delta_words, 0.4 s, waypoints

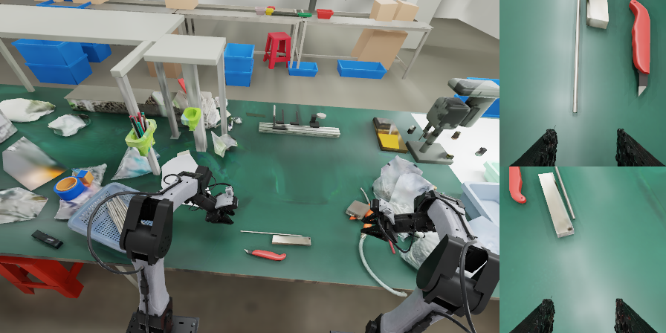R 418 702 408, -69 66 28, 38 1 92, 40. L -47 769 473, 70 71 -10, -6 -7 -100, 39. Camera 877, 2 72 70, 100 -3 0

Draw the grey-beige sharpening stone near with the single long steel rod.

R right 0 open 1 L right 7 up 29 away 5 tipaway 3 tipright 5 open 1
